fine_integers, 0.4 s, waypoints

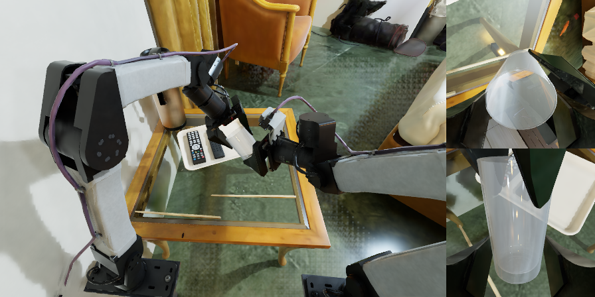R 312 -26 122, 51 80 -31, 85 -53 1, 60. L 335 16 166, 9 -57 -81, 21 -79 58, 68. Camera -88 -2 567, 68 11 -73, 10 -99 -5
31164,-2614,12197,-18912,-10569,-13845,6012,33474,1604,16580,25043,3094,307,6793

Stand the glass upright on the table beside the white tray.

31086,-2553,12264,-18910,-10535,-13831,8700,33592,1641,16336,25068,3193,277,4756
